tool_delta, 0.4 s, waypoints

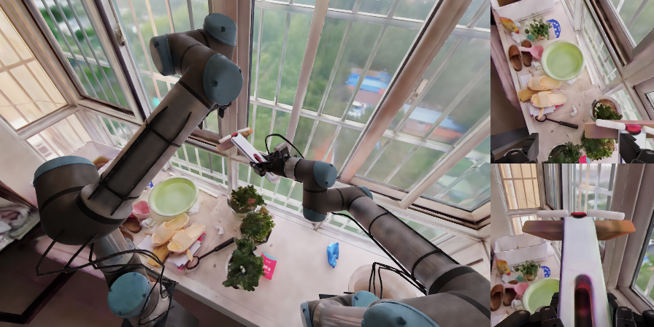R 67 616 577, -62 48 62, 71 0 71, 51. L -107 432 587, -18 97 18, 71 0 71, 88. Camera 1431, 2 74 67, 100 -3 0

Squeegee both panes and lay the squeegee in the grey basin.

R513510475492502503460 L500500500500500500499
